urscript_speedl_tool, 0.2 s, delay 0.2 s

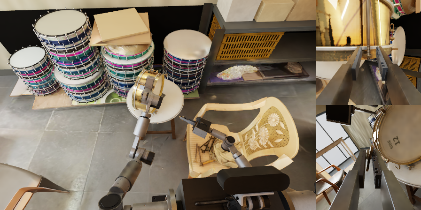R 160 963 592, -87 -1 49, 41 53 74, 9. L -46 888 787, 5 63 77, 23 -76 61, 21. Camera 1328, 1 81 58, 100 -1 0

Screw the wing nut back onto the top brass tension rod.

speedl(in_tool([0.000, 0.000, 0.000, 0.00, 0.00, 0.00]), a=5) # right
rq_move(255) # right
speedl(in_tool([0.002, -0.001, 0.024, 0.00, 0.00, 0.00]), a=5) # left
rq_move(198) # left
